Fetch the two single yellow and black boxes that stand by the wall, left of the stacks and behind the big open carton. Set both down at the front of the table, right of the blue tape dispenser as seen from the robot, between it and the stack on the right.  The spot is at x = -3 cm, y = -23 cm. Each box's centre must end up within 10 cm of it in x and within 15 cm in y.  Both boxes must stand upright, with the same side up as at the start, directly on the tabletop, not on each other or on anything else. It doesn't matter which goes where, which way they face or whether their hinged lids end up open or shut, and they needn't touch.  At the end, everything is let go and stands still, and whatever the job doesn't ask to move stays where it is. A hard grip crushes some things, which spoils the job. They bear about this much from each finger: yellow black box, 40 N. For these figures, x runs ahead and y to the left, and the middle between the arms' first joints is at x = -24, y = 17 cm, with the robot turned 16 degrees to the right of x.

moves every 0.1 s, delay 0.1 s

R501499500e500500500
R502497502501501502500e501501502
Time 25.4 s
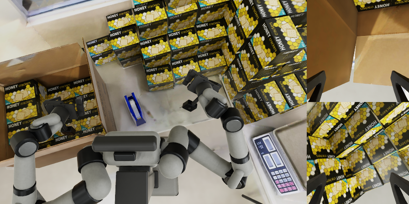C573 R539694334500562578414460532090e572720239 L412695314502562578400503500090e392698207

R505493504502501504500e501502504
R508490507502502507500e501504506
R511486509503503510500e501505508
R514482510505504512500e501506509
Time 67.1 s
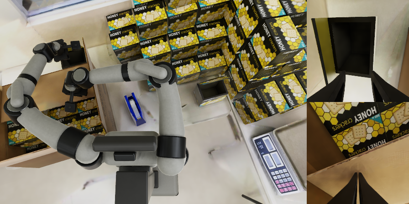C573 R411726329495600507401494513002e502657317 L377746389501597523523522405035e385665293

L504520494495500498500
L503517494496500498500
L503515495496500498500
L502512496497500498500
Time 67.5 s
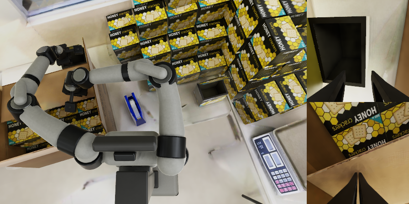C573 R411726329495600507401494513002e502657317 L378754387503598518524517404035e385668296

L503509497
L503508497
L502507498498500499500
L501507498
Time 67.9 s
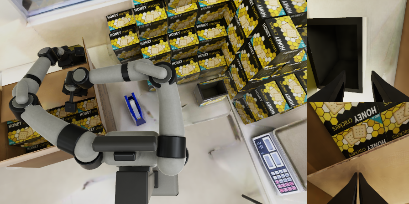C573 R411726329495600507401494513002e502657317 L378757387504599517524515404035e385670297

L501507498
L502505498498500499500
L502503498
L502501499
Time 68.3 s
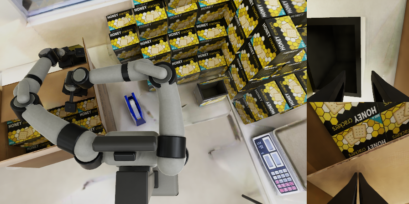C573 R411726329495600507401494513002e502657317 L378759386504599516524514404035e385671297

L501500498
L502500498
L501501498
hold
hold
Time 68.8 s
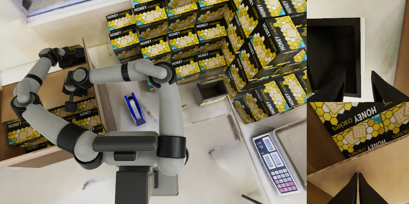C573 R411726329495600507401494513002e502657317 L378759386505599515524513404035e385671298

hold
L502511501498498499500
L504522503496497499500
L505529502495498498500
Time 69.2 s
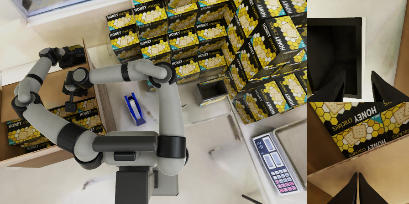C573 R411726329495600507401494513002e502657317 L378761387505599514525512404035e386672299

L503529500494499498500
L499520500496499500489
L499514499499500501489
L501507500500501500483
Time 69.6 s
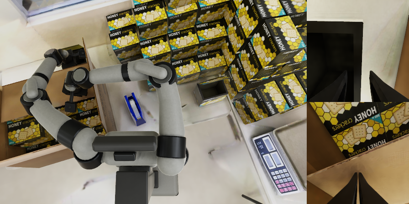C573 R411726329495600507401494513002e502657317 L379770387507599508527505404027e388678304

L499503500501500501490
L499501501501500501495
hold
L499499500500500500493
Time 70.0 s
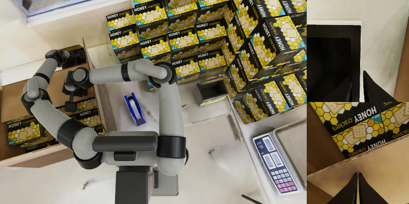C573 R411726329495600507401494513002e502657317 L380772387507599508527505404013e388679304

L499499499499500500492
L499496499498500500500
L499493499497500500500
L499483499497500500500
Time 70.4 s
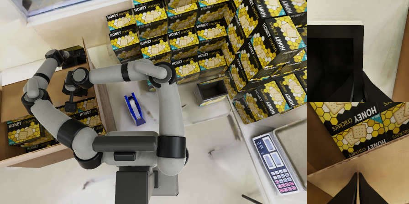C573 R411726329495600507401494513002e502657317 L380772386508600506527503404008e388678304

L499473500498500500500
L499475504
L499485504
L499496501
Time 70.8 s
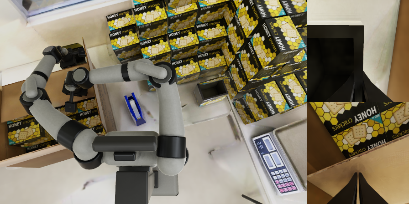C573 R411726329495600507401494513002e502657317 L380766386508600503526500403007e388676304

L500497500
L500497500
L499497500
L499497501
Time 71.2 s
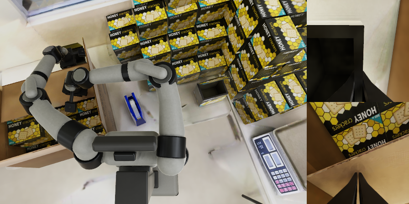C573 R411726329495600507401494513002e502657317 L380766386508600503526500403007e388676304

L499497501
L500498501
L500498501
hold
hold
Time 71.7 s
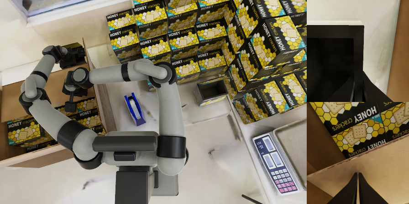C573 R411726329495600507401494513002e503657317 L380765386508600503527501404007e388675303

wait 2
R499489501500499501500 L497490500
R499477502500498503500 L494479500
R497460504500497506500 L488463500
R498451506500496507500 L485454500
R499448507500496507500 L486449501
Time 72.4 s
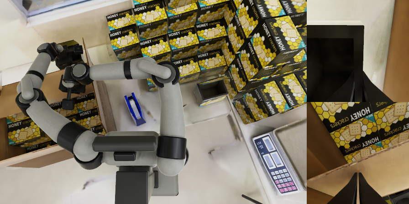C573 R409716330489599507401489510002e505655316 L377756385508600502527500404008e388671301

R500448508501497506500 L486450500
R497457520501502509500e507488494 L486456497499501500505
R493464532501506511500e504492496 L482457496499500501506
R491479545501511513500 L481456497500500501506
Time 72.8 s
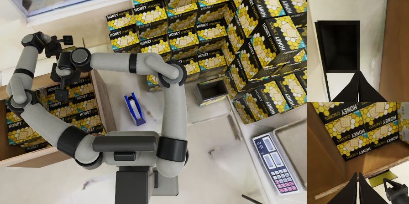C573 R408697334479597506403478507002e509651315 L373736386509600503527500404000e387664297

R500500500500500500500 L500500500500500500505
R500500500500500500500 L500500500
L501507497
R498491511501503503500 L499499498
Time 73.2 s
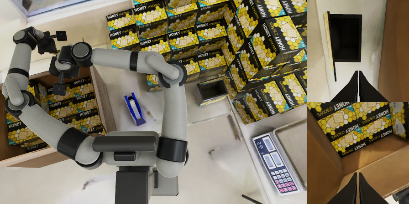C573 R406694338474596507404474510003e509651315 L370728385509600504528501404002e387662296

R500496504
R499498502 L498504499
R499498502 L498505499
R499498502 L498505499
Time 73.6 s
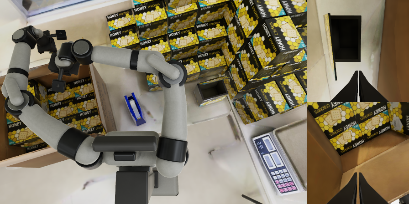C573 R406693340473596508405473511003e509651315 L370727386509599504527501404002e388661296

R499498501 L499504499
R500498501 L501503499
L500502499
hold
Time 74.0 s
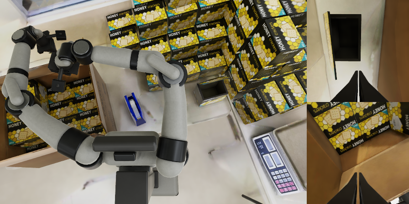C573 R406693340473596508405472512003e509651315 L370727385509600504527501404002e388662296

hold
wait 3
R499493502499501504525
R499486503499502509525
R500477506498504515500
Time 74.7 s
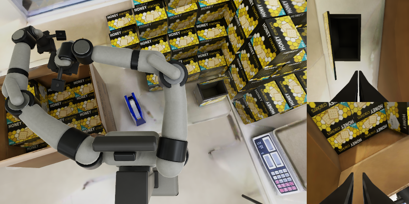C573 R405691340469595509406468512019e510651315 L370727385509600503527501404002e388662296

R501474507497506517487
R498475520497505516479
R494480531497504513485
R491492542497502507500
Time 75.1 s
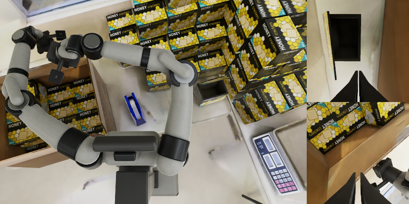C573 R405680346450586510416449519004e515652316 L370727385509600503527501404002e388662296

R487500543498500502505
R485517531498498496505
R486530521497498493505
R490542503496497489500
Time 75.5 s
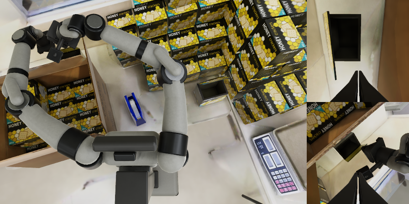C573 R401680364447584510419446522002e508657319 L370727385509600503527501404002e388662296

R495549491496498487500
R502539471497498486500
R507524458497499487500
R510517452497498487500
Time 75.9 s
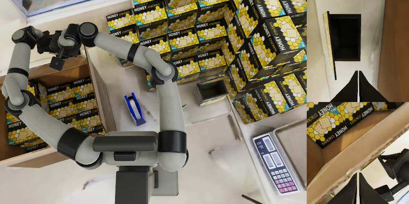C573 R400696358461592505411461523003e503660320 L370727385509600503527501404002e388662296

R513519458498499487500
R515530464499498488500 L503510500503500501512
R514535467499496489500 L505520500505501502512
R512540471498495490500 L507534500508500502525
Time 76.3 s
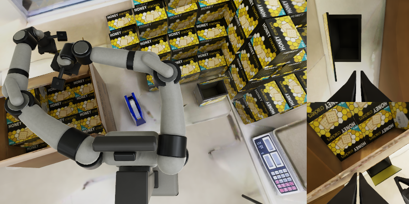C573 R404705342476597503405476521003e505656318 L371730385508600505525503403009e387662295

R511541474498495490500 L506540500509499502519
R509537478499495492500 L504546498506499501515
R506532479499495494500 L503546499503499501506
R503523483499496495500 L501540499
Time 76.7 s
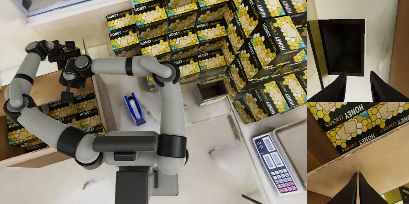C573 R409719334487599501402487516003e505657317 L373745385505599514525513404033e385665294

R502519486499497496500 L501535500
R501511491499498497500 L502524502
R501507493 L500517502
R500504495 L497507503
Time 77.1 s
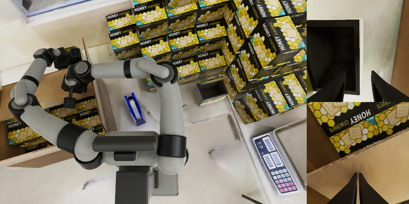C573 R409723331491600501401491513003e504658318 L373758384505599513525512404035e384670296

R500504496 L498502503
R500504496 L499499504
R500504496 L500499504
R500503497 L499499503
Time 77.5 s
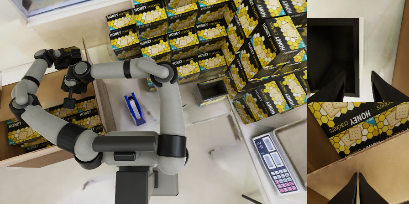C573 R409724330491600500401491513003e503658318 L373759384505599513526512404035e384671296

R501502499 L499499503
L499499502
L499499502
hold
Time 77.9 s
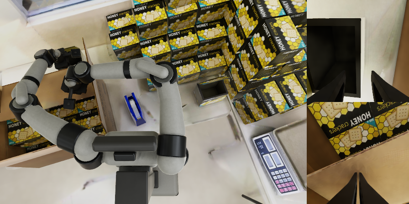C573 R409724330491600500401491513003e503658318 L373759385504599514526513404035e384671297

hold
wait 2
L501511501498500499500
L502522502496499499500
L503529500494500498500
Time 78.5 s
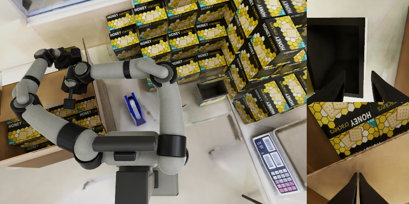C573 R409724330491600500401491513003e503658318 L372761386504599515526513404035e385673298

L504529498493500498500
L502521498496500499489
L502515497498500499489
L501507498499500499483
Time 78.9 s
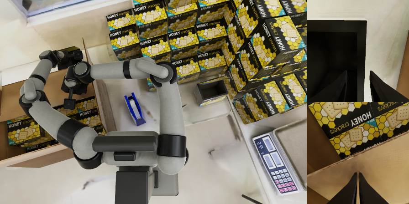C573 R409724330491600500401491513003e503658318 L373770386506599509527507404027e386678303

L499503500500500500490
L500500500500500500495
hold
L501500499499500500493
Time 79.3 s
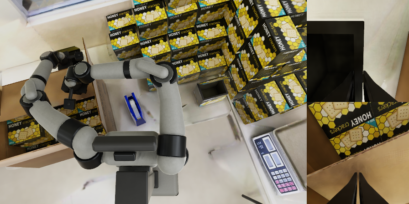C573 R409724330491600500401491513003e503658318 L373772386506599509527507404013e386679303

L501499498498500499492
L501496498497500499500
L501493498497500499500
L500483498497500499500
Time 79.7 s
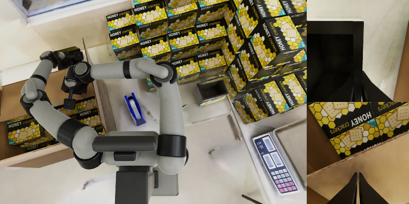C573 R409724330491600500401491513003e503658318 L373772385507600506527504404008e387679303

L500472499497500499500
L500475503
L499485503
L500495500
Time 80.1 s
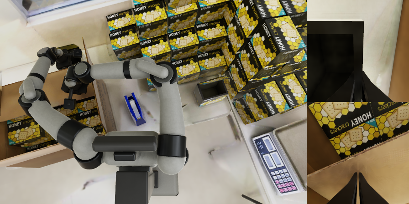C573 R409724330491600500401491513003e503658318 L374766385508600503526501403007e387677303

L500497499
L500497499
L500497499
L501497499
L500497500
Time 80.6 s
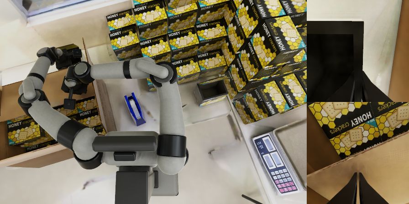C573 R409724330491600500401491513003e503658318 L374766385508600503526501403007e387677303

L500498501
hold
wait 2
R500489501501499502500 L498489500
R499478502502499503500 L496478500
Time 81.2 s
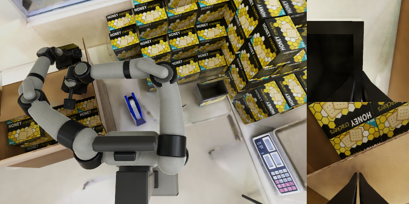C573 R409724329491600500401491512003e504658317 L374765385508600503526501403007e387676302

R499460505503498505500 L491462500
R498449507505497506500 L489454500
R499445508505497507500 L489450500
R500447508505497506500 L490449502
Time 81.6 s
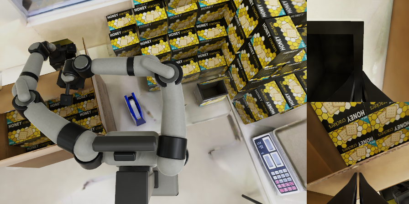C573 R409710331485599502402485509003e507654316 L370751384508600502527500404007e386670299

R497455519505501509500 L491449502
R493462531504506511500 L489450501
R490477545503512513500e501498499 L485449500
R487488550503514514500e497503502 L484450500
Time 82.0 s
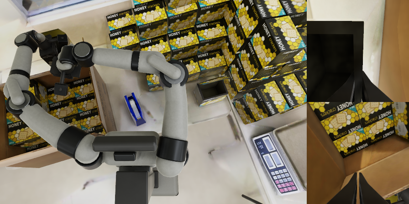C573 R407694339474596507404473511003e510652315 L368732384509600502526500403007e387663296

R487493550502515514500 L488450501
R486496549501515514500 L492450501
R487496538501512511500 L509453505501501502500
R489496529501509508500 L525457510502501502500
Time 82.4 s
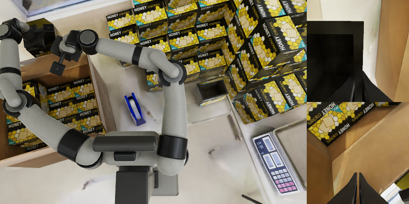C573 R404692359460590515414457529003e509654317 L363712384509600503528500404007e389658295

R497483511502505507500 L543472514503501501500
R506471500503503508500 L553485515503502501500
R525459495503506509505 L558497515503502501500e517488503
R540453499503510509505 L557499516503501502500e519489507
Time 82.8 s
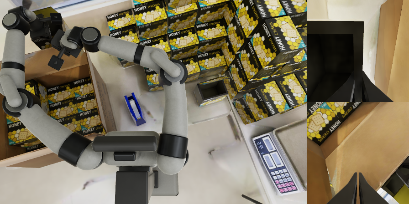C573 R404687361453587517420450534003e512654317 L379702388508600505528503404007e393653295

R555467505500516505509 L557495517504501502500
R562484509497520501507 L559494518505502501500
R566497510495520499511 L557498516504501501500
R566499509494520499507 L556501515503500502500
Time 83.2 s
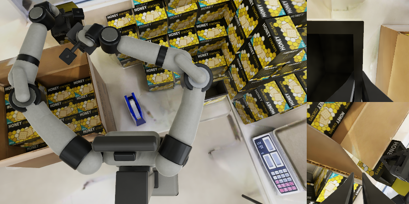C573 R425678361454585524431449552013e529648310 L401701393507599509528507404007e399650298

R566501510494520499509 L557502513503501501500
R565504509494519499506 L560502510503502500500
R564508508494518500508 L559504503
R565509509494517500505 L559505498503501499500
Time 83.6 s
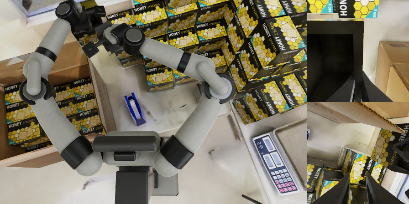C573 R450681364461589525446456572023e543646301 L423702397507599511529509405007e407649303

R565511510494517500507 L558507495503501499500
R565511509494518500505 L555509494502501498500
R555511507495516500506 L541514495
R546509506496513500500 L527520497
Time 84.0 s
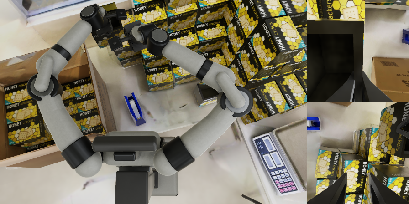C573 R474686367467591525464463586031e553646292 L444705394509599513528509405007e412649305

R532505504497509500500 L512522499
R525504503497507500500 L503521501
R513501502499504500500 L500514501
R506499502 L500510501
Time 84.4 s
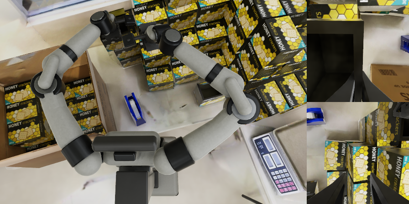C573 R485689368470592524473468591034e557647287 L450712393510599513528509404007e412651308

R502498502 L499506502
R502498502 L498504502
R502498502 L498503502
R502498502 L498502502
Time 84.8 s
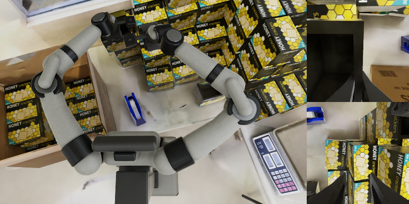C573 R486689369470592524474468591034e557647287 L451714393510599512527509404007e412652308

R501498501 L498502502
R501498501 L498502502
R501498501 L498502501
L499502501
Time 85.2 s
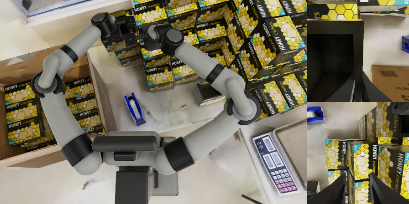C573 R487689369470593524475468591034e557647287 L450714393510599513528510404007e412652308

hold
hold
L500501500500500500509
L500501500500500500509
L500500500500500500507
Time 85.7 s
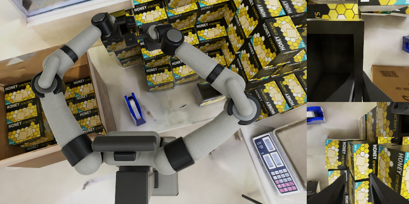C573 R487689369470592524475468591034e558647287 L450714393509599514528511404011e412652308

hold
hold
hold
L500499499500501500517
L500497499500501500517
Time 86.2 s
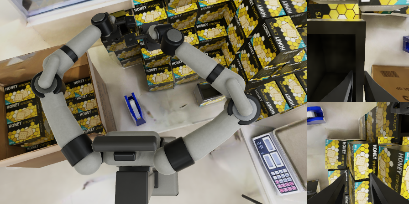C573 R487689369470592524475468591034e558647287 L450714394509599514528511404018e412652308

L501485497500500500510
L502473495
L493452493506500501500
L483438492511500503500
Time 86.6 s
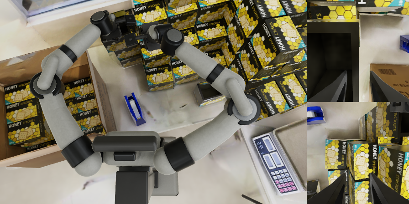C573 R487689369470592524475468591034e558647287 L450708392509599514527511404031e412649305

L471432490514500503500
L467435488514500503500
R489502506 L453454486510500502500
R478504512499500500500 L441471485507500502500
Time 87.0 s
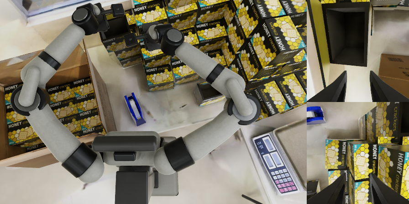C573 R487689369471593524475468592034e556647288 L440683388506595532526529408031e406640291

R460507520497499499500 L431487484504500501500
R449509525497498499500 L429493484503499501500
R444510526496498499500 L430494484
R444512524495498499500 L432493484502500501500
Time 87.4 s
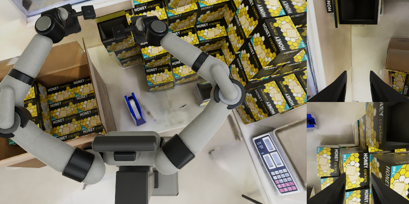C573 R474691379471593523476470592034e547649300 L414678382504593538526535410031e395640277

R447512525496498499500 L432494484503500501500
R449514523497498499500 L427494484503499501500
R461518518497498500500 L436496485
R472520513 L447499487501499500500
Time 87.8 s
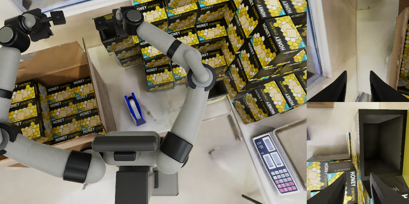C573 R456695389472594519475474593034e530653313 L388674376503591542524540412031e389643266

R485517509 L464500491
R491512507 L475498494
R494506503 L487498497
R494502500 L495500499
